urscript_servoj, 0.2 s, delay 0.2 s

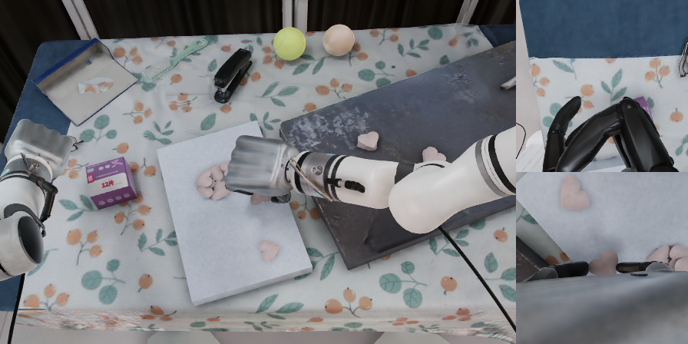R joints 81 -91 6 -88 -48 29 -54, 373 73 65, -4 2 -100, 28 96 1, 30, tips -13 96 121, -24 123 139, -27 82 85, -45 82 84, -55 84 61. L joints -74 -69 29 -117 3 74 50, 371 417 105, -13 11 -99, 99 -2 -13, 53, tips 31 87 124, 48 130 135, 39 81 78, 58 80 75, 65 81 53. Camera 21 16 740, 50 8 -86, 4 -100 -7
servoj([1.4111, -1.5797, 0.1059, -1.5444, -0.8424, 0.5075, -0.9427]) # right
rq_move(175) # right
set_thumb([-0.013, 0.096, 0.121]) # right
set_index([-0.024, 0.123, 0.139]) # right
set_middle([-0.027, 0.082, 0.085]) # right
set_ring([-0.045, 0.082, 0.084]) # right
set_little([-0.055, 0.084, 0.061]) # right
servoj([-1.2940, -1.2043, 0.5106, -2.0378, 0.0513, 1.2993, 0.8704]) # left
rq_move(113) # left
set_thumb([0.031, 0.087, 0.124]) # left
set_index([0.048, 0.130, 0.135]) # left
set_middle([0.039, 0.081, 0.078]) # left
set_ring([0.058, 0.080, 0.075]) # left
set_little([0.065, 0.081, 0.053]) # left

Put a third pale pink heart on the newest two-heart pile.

servoj([1.2329, -1.4272, 0.1095, -1.6514, -1.0853, 0.4772, -0.8537]) # right
rq_move(219) # right
set_little([-0.055, 0.084, 0.062]) # right
rq_move(106) # left
